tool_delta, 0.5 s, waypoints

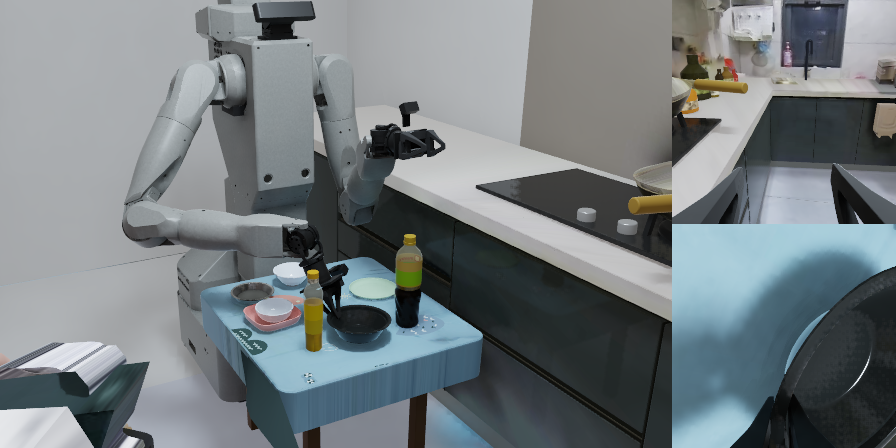R -2 832 1610, 39 89 -24, 77 -46 -45, 9. L 233 413 1674, 53 -12 -84, -85 0 -53, 55. Camera 875, 0 34 94, 100 0 0

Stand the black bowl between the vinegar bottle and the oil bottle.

R501499503500501500521 L500500500500499500501
